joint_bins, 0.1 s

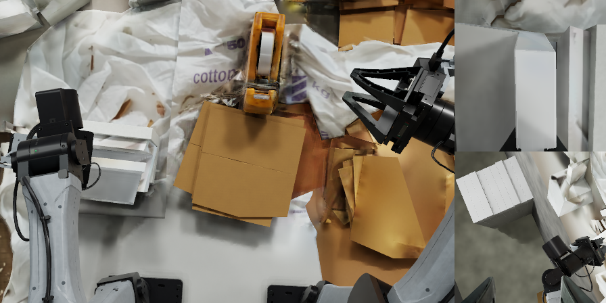R joints -24 99 119 -93 -78 38, 341 -160 433, 45 87 -19, -39 0 -92, 42. L joints 14 82 71 -69 -17 -72, 258 303 175, 9 32 -94, 100 -6 8, 11. Camera 148 2 983, 17 1 -98, 5 -100 0

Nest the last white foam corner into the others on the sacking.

128 128 128 128 128 128 113 128 130 122 138 128 128 17
